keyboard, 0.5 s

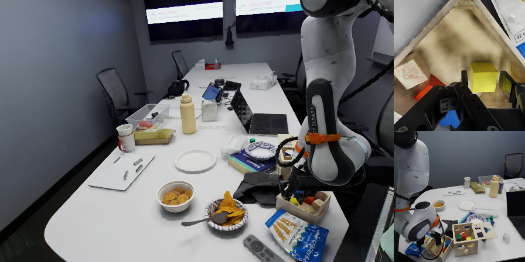R 298 590 618, -9 99 10, -100 -9 3, 44. Camera 626, -4 42 91, 100 8 0

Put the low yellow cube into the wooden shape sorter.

> x40
